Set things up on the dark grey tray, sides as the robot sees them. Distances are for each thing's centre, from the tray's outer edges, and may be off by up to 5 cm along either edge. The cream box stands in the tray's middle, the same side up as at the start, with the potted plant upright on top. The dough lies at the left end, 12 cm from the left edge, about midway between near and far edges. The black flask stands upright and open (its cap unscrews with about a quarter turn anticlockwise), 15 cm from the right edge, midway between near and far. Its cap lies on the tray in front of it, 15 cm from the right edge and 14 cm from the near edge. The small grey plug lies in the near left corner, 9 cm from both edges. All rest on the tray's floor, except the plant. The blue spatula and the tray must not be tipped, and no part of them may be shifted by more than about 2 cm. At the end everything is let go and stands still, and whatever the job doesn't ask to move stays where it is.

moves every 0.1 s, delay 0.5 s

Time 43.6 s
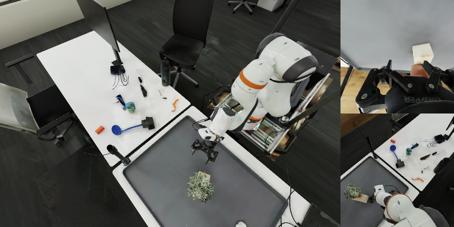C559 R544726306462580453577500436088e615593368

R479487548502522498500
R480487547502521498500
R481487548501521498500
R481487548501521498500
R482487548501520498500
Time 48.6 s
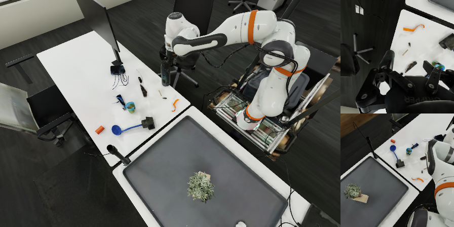C559 R505680450495600505448502415088e613595391

R472503541497498499500
R473506535497497500500
R473509530497497500500
R474511524497496500500
R475512520497496500500
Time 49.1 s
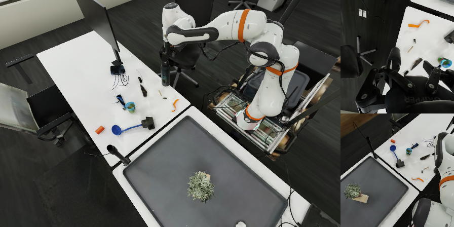C559 R503676463499600503444502417088e606600397

R476512517498496501500
R477512514498495501500
R479512510498495501500
R480514508498495501500
R480516507498495502500
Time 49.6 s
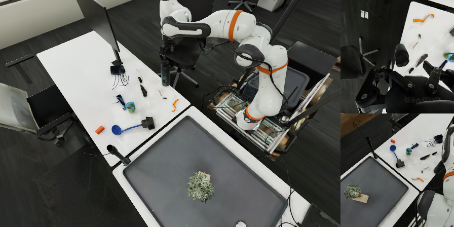C559 R501674475501600502442502419088e599607403

R481517507498495502500
R481518506497495502500
R482516504498495501500
R483515502498495501500
R483514500498494501500
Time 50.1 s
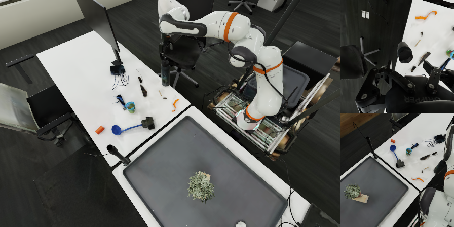C559 R500674479501600502441502419088e595611407

R483513499498494502500
R484513499498494502500
R484513499498495502500
R486512501498496501500
R489510502499497501500
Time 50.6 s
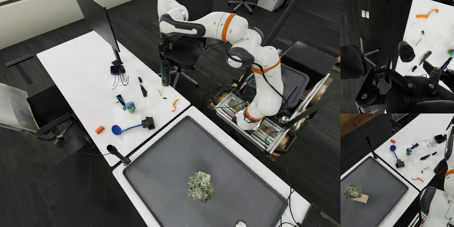C559 R499675481502600502440502420088e594613408

R494506502
R498501501
R500497500
R501496499
R502497498
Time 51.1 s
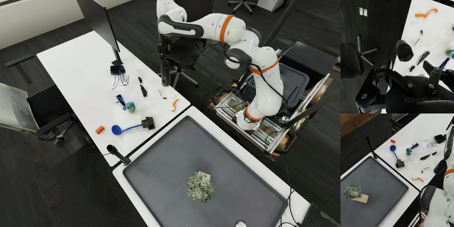C559 R496678480500600500444500417088e592615409

R503499497
R503500497
R503500497
R503500498
R503500498
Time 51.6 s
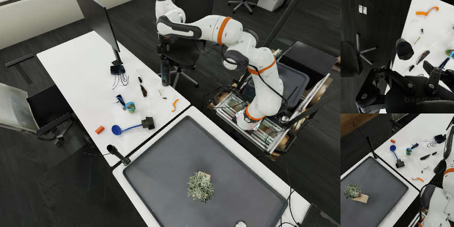C559 R494679481499600500445500417088e591617410

R503500498
R502500498
R502500498
R502500498
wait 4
R498500502
R498500502
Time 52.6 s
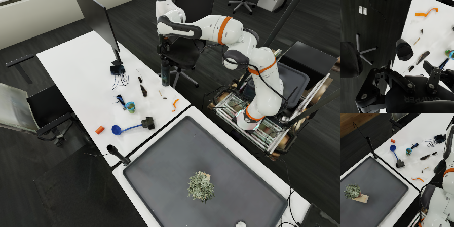C559 R495679480500600499445499417088e591617410

R497505501
R497510501
R497517500
R497523499
R497527499
R498528499
R498528499
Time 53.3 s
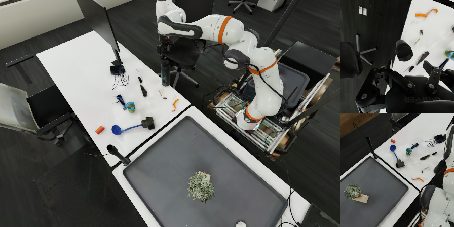C559 R495679480500600499445499417088e592616409

R499528500
R498526500
R498524500
R497520500
R497517500
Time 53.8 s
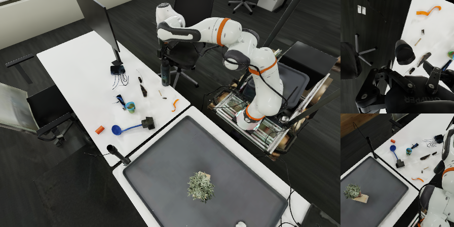C559 R495688480500600499445500417088e591616409

R496512500
R496509501
R495506501
R495504501
R495503501
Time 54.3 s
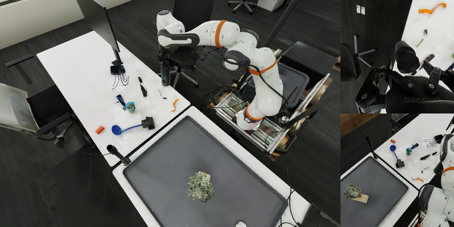C559 R496696480500600500444500417088e591616408

R495503501
R495503500500499501460
R495503501500499500460
R496503501500500500460
R498502503500500500460
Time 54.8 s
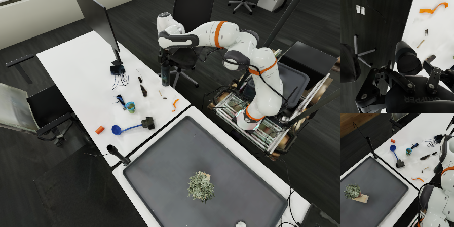C559 R496698480500600500444500417088e591616408

R498501504500500500460
R498500503500500500460
R498500503501500500460
R498500502501500500460
R498500502
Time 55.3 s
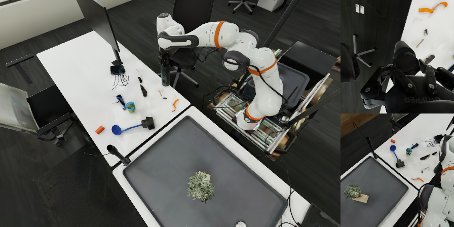C559 R495698479500600500444500417060e591616408

R499500501
hold
hold
hold
hold
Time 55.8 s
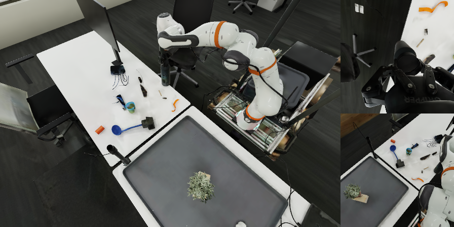C559 R495698480499600499444499417060e591617408

R500495501
R500490501
R500484501
R501479500
R502479499
R503482498
R504485498
R505488497
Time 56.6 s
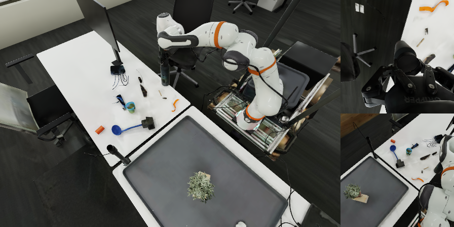C559 R494698480499600500445500417060e590617409

R506488497
R506489498
R505489498
R504491498
R503494498
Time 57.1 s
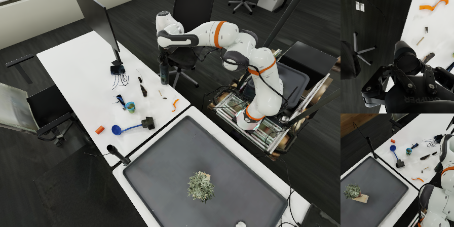C559 R493696481499600501445500416060e590617409

R502496498
R502499498
R501500498
R501501499
R501502499
